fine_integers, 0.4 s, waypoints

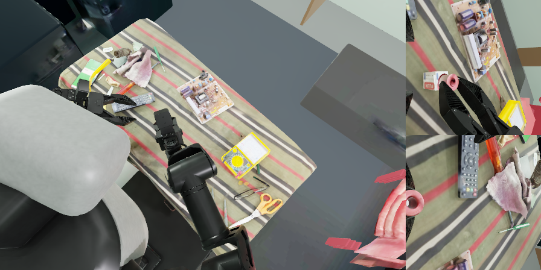R 355 170 53, 39 68 -62, 87 -50 0, 26. L 300 265 84, 62 -60 -50, -70 -71 -1, 55. Camera 151 -199 946, 27 23 -94, 65 -76 0
35522,16966,5267,-21582,-12452,-10470,2648,30024,26470,8373,22541,-9387,13099,5459

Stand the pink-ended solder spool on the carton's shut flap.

35306,17039,4705,-21550,-12448,-10440,2048,30021,26468,8349,22549,-9385,13092,5590
